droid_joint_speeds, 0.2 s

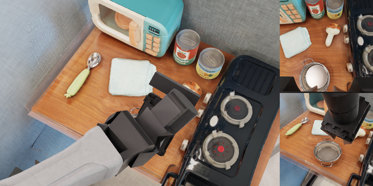R joints -25 64 45 -40 -17 -17, 234 -68 116, 57 6 -82, -3 -99 -10, 33. Camera 16 -157 844, 36 20 -91, 48 -88 0

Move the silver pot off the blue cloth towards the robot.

done
